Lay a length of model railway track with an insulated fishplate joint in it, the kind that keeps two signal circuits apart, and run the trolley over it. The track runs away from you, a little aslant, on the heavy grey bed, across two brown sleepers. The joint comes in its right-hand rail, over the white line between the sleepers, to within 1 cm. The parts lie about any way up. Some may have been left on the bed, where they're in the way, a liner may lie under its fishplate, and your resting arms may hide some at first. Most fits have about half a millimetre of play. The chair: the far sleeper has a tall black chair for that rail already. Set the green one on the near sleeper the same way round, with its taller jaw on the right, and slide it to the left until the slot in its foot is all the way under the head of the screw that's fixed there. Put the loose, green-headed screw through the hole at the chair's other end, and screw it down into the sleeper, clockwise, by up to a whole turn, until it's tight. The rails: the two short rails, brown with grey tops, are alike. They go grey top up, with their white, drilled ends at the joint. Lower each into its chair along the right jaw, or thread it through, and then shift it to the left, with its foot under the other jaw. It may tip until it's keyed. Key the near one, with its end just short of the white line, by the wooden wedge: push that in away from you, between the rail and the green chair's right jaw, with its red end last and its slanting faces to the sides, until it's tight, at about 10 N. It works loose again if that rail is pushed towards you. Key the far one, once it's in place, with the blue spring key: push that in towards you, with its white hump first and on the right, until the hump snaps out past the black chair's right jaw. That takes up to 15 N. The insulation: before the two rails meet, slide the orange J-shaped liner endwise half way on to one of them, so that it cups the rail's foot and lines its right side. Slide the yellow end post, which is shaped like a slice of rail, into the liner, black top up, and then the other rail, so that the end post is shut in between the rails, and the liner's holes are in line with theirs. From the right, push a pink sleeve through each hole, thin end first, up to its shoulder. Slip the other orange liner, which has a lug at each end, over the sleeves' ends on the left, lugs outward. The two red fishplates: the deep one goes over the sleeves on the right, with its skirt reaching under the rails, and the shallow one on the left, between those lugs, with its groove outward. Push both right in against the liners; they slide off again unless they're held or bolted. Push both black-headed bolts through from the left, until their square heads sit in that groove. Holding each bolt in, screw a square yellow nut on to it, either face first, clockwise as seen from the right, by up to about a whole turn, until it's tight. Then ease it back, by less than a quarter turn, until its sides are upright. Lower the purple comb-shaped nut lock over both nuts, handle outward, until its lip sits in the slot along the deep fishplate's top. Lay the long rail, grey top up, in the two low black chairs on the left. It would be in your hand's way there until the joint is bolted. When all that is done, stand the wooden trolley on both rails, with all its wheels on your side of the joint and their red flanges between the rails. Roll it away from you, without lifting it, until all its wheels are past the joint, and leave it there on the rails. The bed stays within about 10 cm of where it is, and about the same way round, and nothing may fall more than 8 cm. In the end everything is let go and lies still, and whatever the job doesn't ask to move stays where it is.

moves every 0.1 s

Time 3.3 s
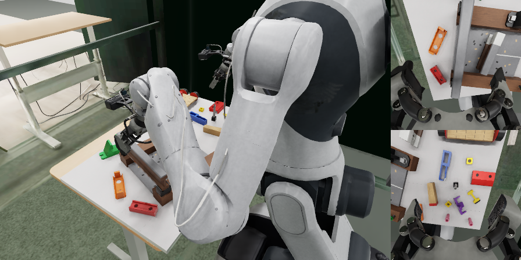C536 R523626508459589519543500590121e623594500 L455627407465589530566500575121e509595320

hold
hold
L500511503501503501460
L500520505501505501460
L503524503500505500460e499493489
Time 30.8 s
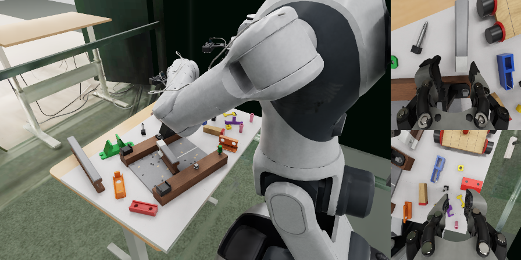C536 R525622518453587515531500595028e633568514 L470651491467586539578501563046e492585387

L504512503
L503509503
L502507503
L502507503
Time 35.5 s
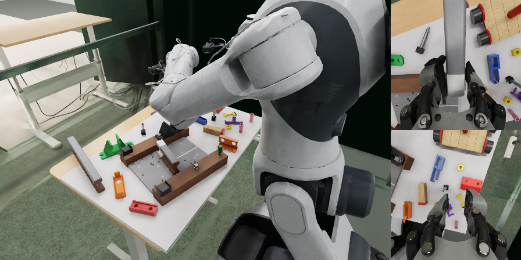C536 R525623518453587516531500595028e633568514 L471637492468586539577500564031e489581388

L510479474e490508474
L513490468e494512472
L515495468
L514498468500499500490
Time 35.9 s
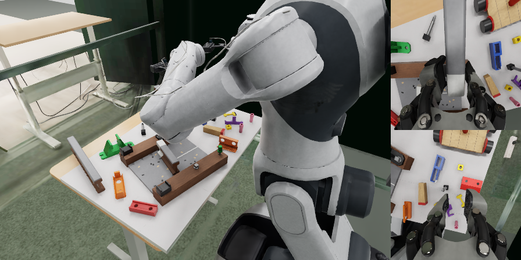C536 R525623518453587515531500595028e633568514 L476632480467586539576500564031e485584377

L515502466
L510501479
L509501479e503509480
L512500473e504511475
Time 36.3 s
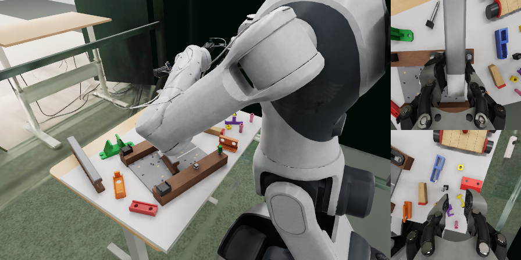C536 R525623518453587515531500595028e633568514 L480632469467586538576501564031e484586368

L514502470
L510501478
L508503483
L507504485500499500490
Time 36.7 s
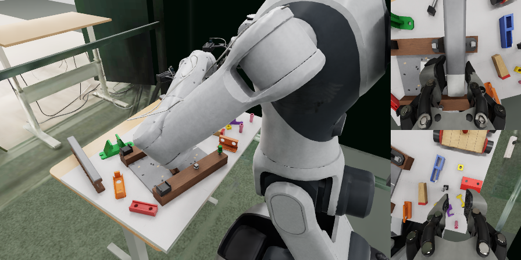C536 R525623518453587515531500595028e633568514 L484633461467586538576500565031e484588360

L506505486
L506504488e509510489
L505503491e511511490
L505502493
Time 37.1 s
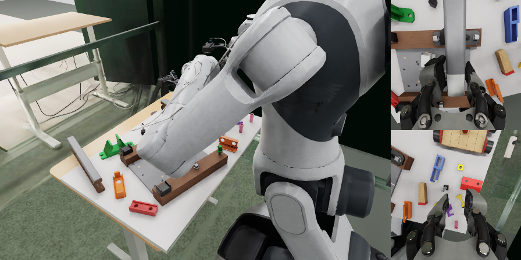C536 R525623518453587515531500595028e633568514 L485634456467586538576500565031e486590356

L503501493501499500490
L502502493
L503502493
L503501495e510508495
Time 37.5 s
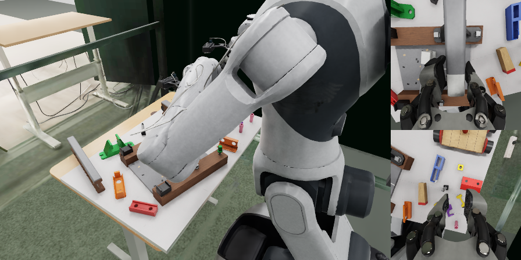C536 R525623518453587515531500595028e633568514 L486635454466586538575500566031e487591354

L502501497e509508498
L503501500
L501499501
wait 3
L501504500
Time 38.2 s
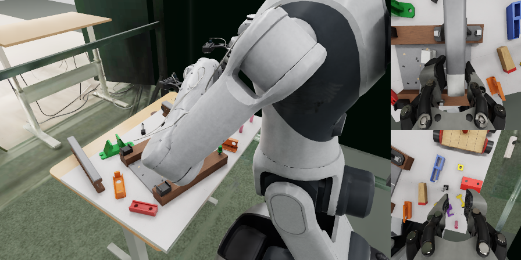C536 R525623518453587515531500595028e633568514 L486635453466586538575500566031e489593353

L502507500499500499490
L502509499
L502508500e512509499
L501506499e513510499
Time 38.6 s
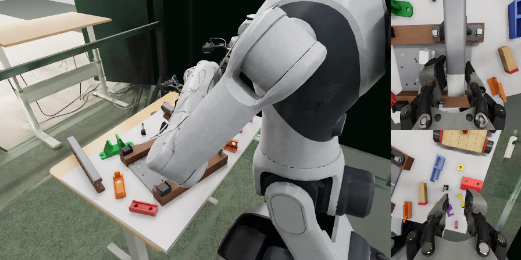C536 R525623518453587515531500595028e633568514 L487638454467587537575500566031e492595353

L502506499
L500507499
L501506500
L501504499e508505500
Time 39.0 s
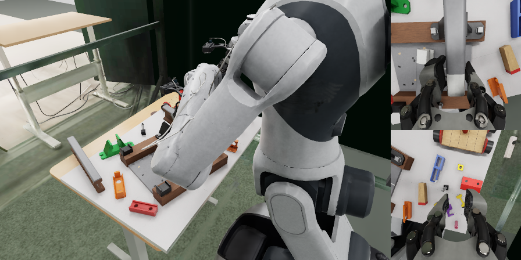C536 R525623518453587515531500595028e633568514 L487640453467587537575500566031e494597352

Le507505501
hold
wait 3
L500501500
L500502500
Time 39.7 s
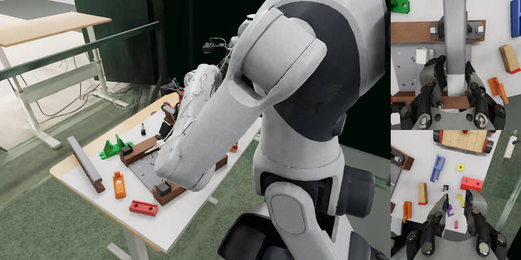C536 R525623518453587515531500595028e633568514 L487640453467587537575500566031e496598352

L500503500
L500504500e511507500
L500504500e513508501
L501505499
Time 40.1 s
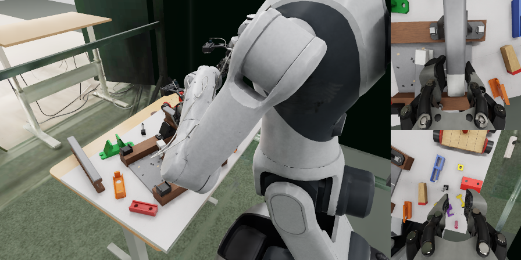C536 R525623518453587515531500595028e633568514 L487642453467587537575500566031e499600352

L500504499
L500503500
L500504500
L500503500e508504501
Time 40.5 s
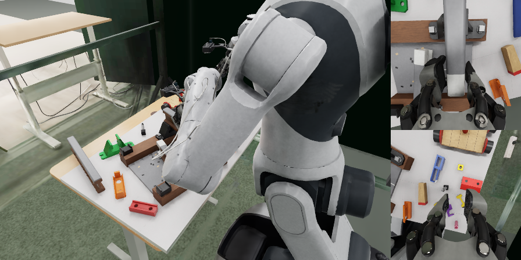C536 R525623518453587515531500595028e633568514 L487643453467587537575500566031e500600352

Le507504501
hold
hold
hold
L500507500
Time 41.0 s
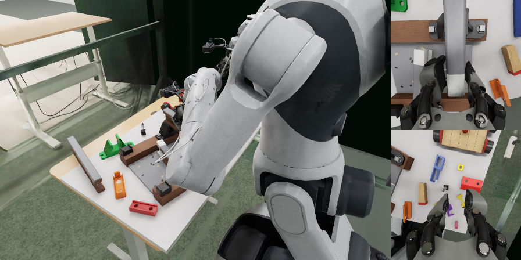C536 R525623518453587515531500595028e633568514 L487644453467587537575500566031e501601351

L500513500
L501510499
L501508499
L500509500e511505500
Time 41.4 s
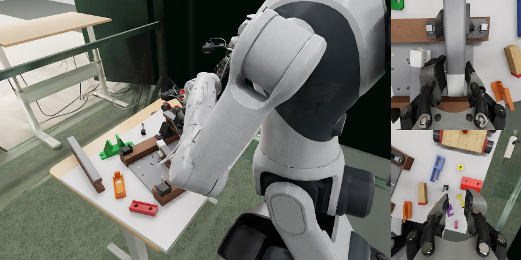C536 R525623518453587515531500595028e633568514 L487648453467587537575500566031e503602351

L501510500e513506500
L501507500
L498503498
L496501496
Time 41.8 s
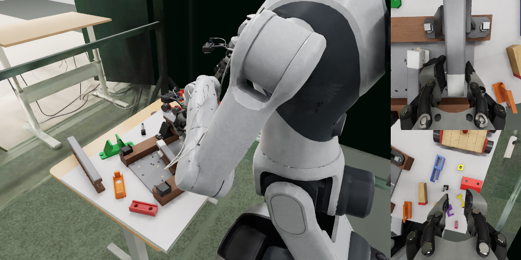C536 R525623518453587515531500595028e633568514 L487650453467587537575500566031e506603350

L495501494
L495501494
L497501497
L499501498e504502500
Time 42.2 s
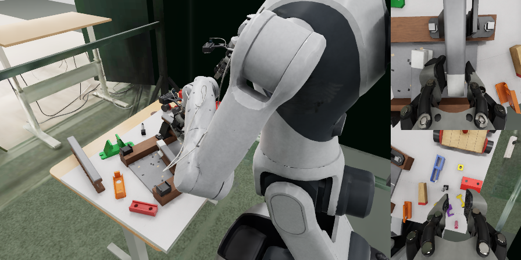C536 R525623518453587515531500595028e633568514 L485650452467587537575500566031e506603349

Le504502501
hold
hold
hold
Re500485506
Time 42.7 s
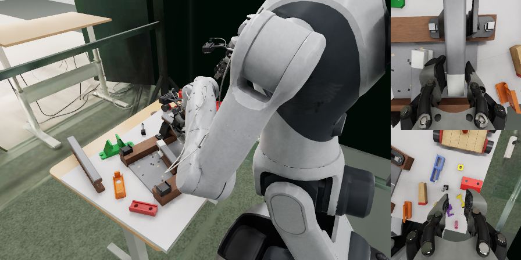C536 R525623518453587515532501595028e633567515 L485650452467587538575500566031e507603349

Re499471511
R501499503e497465513
R501498504e496466511
R501496505e496471508
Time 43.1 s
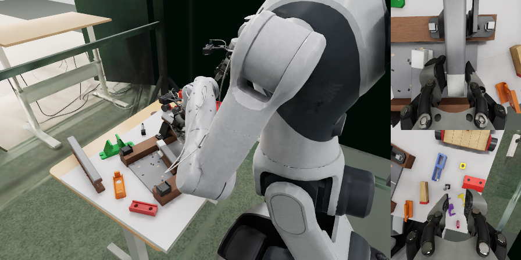C536 R525624517453587514531501595028e631555519 L485650452467587538575500566031e507603349

R499494506e496476506
R498494505e495480505
R497494505e495481504
R497494505e494479504
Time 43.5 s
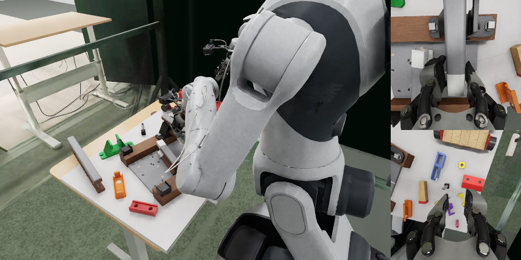C536 R526624517454587514531501595028e629547521 L485650452467587537575500566031e507603349

R497494505e492476504
R496494504e489469504
R496494505e486464504
R497494506e487467502
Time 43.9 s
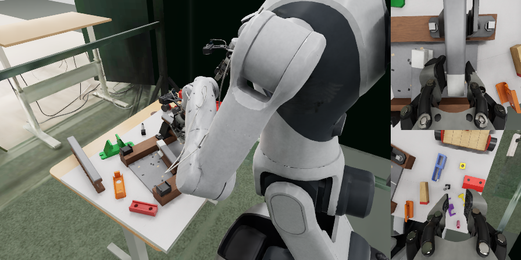C536 R525624517453587514532502595028e626537523 L485650452467587537575500566031e507603349

R499495505
R499497503
hold
hold
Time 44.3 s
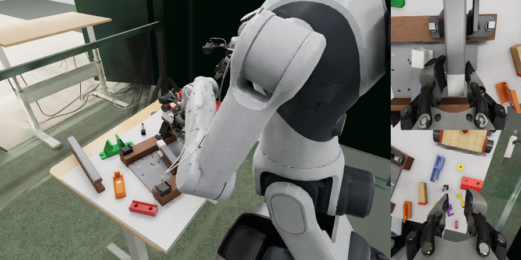C536 R525623518453587515532500595028e623533523 L485650451467587537575500566031e507603349

hold
R491512497499503498520
R483524495498506496520
R485527493499504495512
